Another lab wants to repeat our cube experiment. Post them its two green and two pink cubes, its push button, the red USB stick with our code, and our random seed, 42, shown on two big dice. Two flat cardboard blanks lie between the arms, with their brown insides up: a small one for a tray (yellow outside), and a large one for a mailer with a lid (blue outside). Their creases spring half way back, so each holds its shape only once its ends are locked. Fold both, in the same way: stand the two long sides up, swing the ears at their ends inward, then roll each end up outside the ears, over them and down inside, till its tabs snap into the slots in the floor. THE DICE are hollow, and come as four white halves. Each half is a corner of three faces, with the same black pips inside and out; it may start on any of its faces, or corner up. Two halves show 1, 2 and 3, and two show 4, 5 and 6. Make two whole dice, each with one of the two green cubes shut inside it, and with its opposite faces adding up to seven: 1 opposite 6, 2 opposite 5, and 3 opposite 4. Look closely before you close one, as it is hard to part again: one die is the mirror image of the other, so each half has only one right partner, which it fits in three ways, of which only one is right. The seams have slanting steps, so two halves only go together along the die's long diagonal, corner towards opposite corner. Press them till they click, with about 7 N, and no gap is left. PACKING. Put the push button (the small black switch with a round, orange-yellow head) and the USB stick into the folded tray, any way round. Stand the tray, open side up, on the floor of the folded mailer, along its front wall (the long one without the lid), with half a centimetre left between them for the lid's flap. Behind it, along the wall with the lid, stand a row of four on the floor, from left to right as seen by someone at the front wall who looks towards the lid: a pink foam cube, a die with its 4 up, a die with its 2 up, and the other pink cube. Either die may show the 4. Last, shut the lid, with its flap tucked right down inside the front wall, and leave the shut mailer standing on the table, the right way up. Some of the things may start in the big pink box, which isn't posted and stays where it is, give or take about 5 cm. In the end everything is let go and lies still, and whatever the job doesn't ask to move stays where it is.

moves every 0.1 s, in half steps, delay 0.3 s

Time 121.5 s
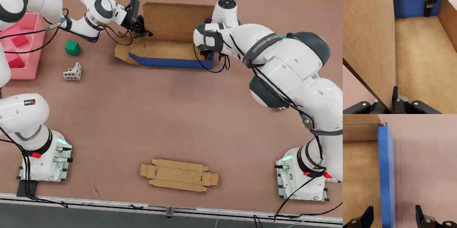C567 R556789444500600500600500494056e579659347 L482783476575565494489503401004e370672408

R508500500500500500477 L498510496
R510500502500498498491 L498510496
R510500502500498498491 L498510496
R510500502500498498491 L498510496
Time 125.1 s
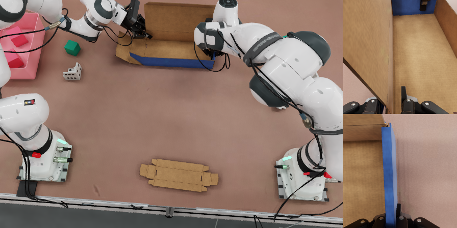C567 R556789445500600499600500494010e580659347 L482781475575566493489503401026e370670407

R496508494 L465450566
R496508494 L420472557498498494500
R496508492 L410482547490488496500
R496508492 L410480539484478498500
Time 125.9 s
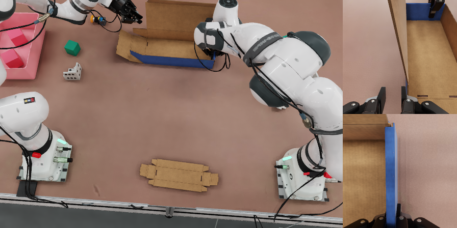C567 R556789445500600500600500494010e580659347 L468769486574567495495498400026e366663403

R496508492 L494472504446434516492
R496508492 L494474504446430516500
R496508492 L494474506444430516492
R496508492 L496476506444428514495
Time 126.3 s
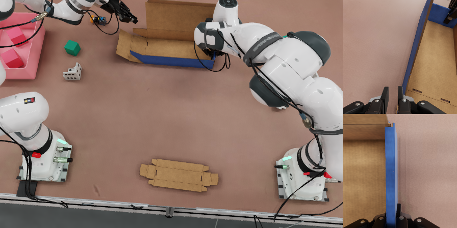C567 R556789445500600500600500494010e580659347 L463770486570571497521475405017e367660401

R496508492 L496478504444430514492
R496508492 L498480500444430512495
R496508492 L500482500442430512492
R496508492 L502482500442430512495
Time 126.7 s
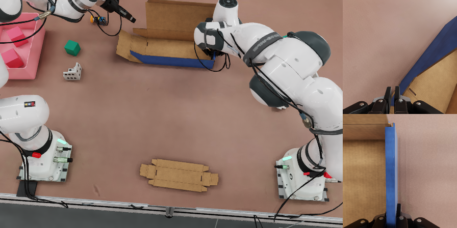C567 R556789445500600500600500494010e580659347 L461771486563578500555455429009e375654398

R496508492 L508480504458452506500
R496508492 L516478508476474500500
R496508492 L520478510488488496500
R496508492 L520482510494494496500
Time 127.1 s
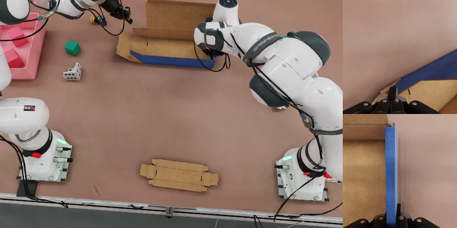C567 R556789445500600500600500494010e580659347 L457771485555583498578447468000e380652395

R496508492 L520482510496498496500
R496508492 L522482508496498494500
R496508492 L520484508
R496508492 L516488508
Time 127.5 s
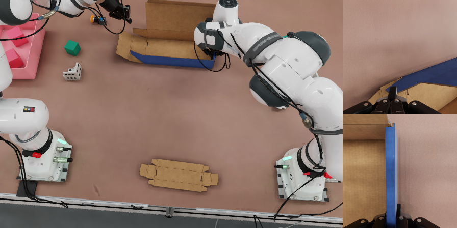C567 R556789445500600500600500494010e580659347 L457771485554584498582447477000e382651395

R496508492 L510496506
R496508492 L506502504
R496508492 L504506502
R496508492 L502506502
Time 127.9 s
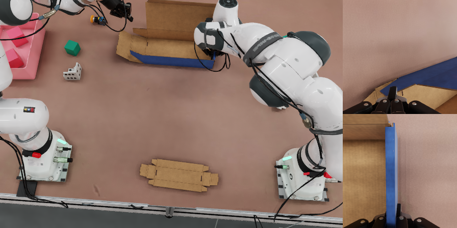C567 R556789445500600500600500494010e580659347 L459768485555583497581445478000e382651395

R496508492 L502506502
R496508492 L502506502
R496508492 L502504502
R496508492
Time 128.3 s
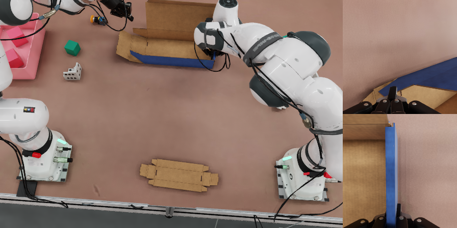C567 R556789445500600500600500494010e580659347 L459768485556583497581445479000e382651395

R496508492
R496508492
R496508492
R496508492
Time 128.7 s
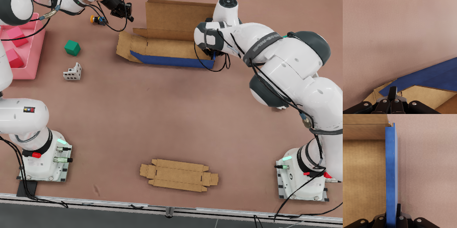C567 R556789445500600500600500494010e580659347 L459769486556583496581445479000e382652395

R496508492
R496508492
R496508492 L516524504496494504500
R496508492 L534548508492488510500
R496508492 L542560510490486512500
R496508492 L550572500488484514500
R496508492 L546574490488484516500
R496508492 L526556460492488516500
R496508492 L507534436496494514500
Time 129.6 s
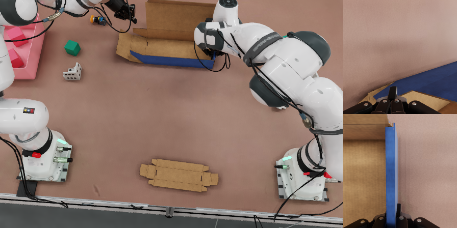C567 R556789445500600500600500494010e580659347 L464773485556583496582444485000e385654397

R496508492 L491516416500498512500
R496508492 L481504398500498510500
R496508492 L465454414500498516500
R496508492 L451408434500500522500
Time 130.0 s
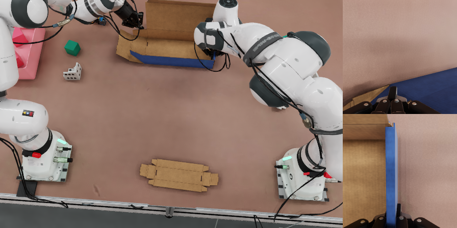C567 R556789445500600500600500494010e580659347 L471781482553584495584446492000e390658399

R494508492 L449406428500500524500
R494508492 L451426408500500524500
R494508492 L455460390502500524500
R494508492 L457486378500500522500
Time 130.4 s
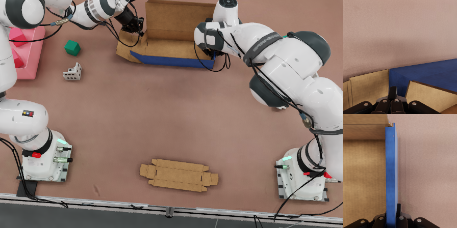C567 R556789445500600500600500495010e580659347 L470779473550586496586450492000e390652394

R494508492 L459496378502498522500
R494508492 L459496386502498520500
R494508492 L463492386504498518500
R494508492 L463488386504498516500
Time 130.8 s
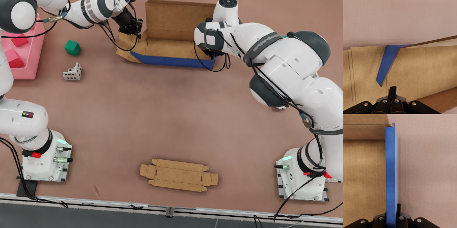C567 R556789445500600500600500495010e580659347 L469772461544589495589455491000e390643384

R494508492 L465486388504496516500
R494508492 L473512412504496512500
R494508492 L481540436504496510500
R494508492 L488558456502496508500
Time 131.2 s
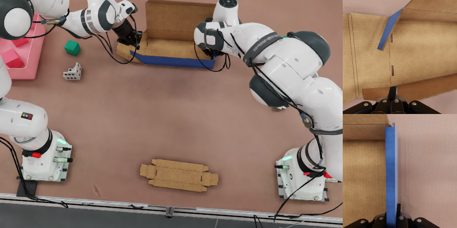C567 R556789445500600500600500495010e580659347 L467774447539592495592461490000e392638377

R494508492 L494546502502496506500
R494508492 L500530544
R494508492 L500516554
R494508492 L503506574
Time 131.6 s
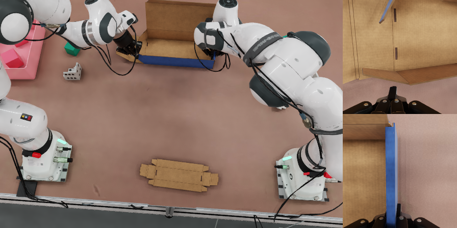C567 R556789445500600500600500495010e580659347 L466779438535593496593464490000e393636374

R494508492 L507506582
R494508492 L507504568
R494508492 L482470542498500502500
R494508492 L456438514498500498500
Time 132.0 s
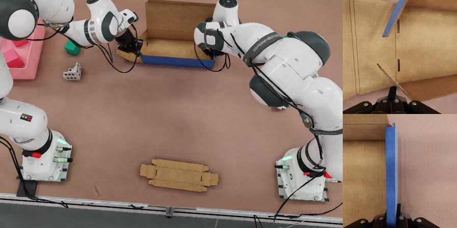C567 R556789445500600500600500495010e580659347 L467781444536593497593464491000e394639378

R494508492 L426430501498500496500
R494508492 L404428495498502494500
R494508492 L400440487500502494500
R494508492 L392458483500502494500
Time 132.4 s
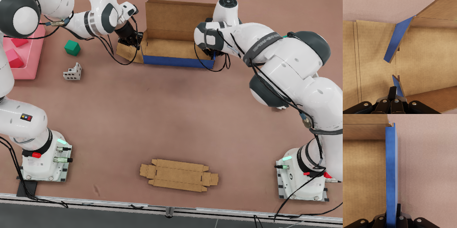C567 R556789445500600500600500495010e580659347 L466779453537593497592462492000e393641381

R494508492 L392474481500502494500
R494508492 L398484481498502494500
R494508492 L404506483498502492500
R494508492 L414522483498502492500
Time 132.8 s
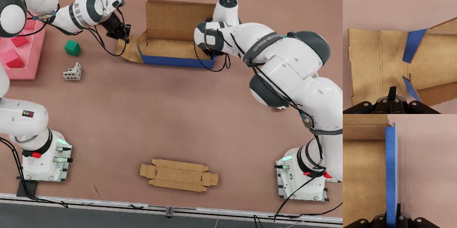C567 R556789445500600500600500495010e580659347 L453772456542591497590458492000e387637377

R494508492 L426530483498502492500
R494508492 L450540482
R494508492 L472544484
R494508492 L488546484498500498500
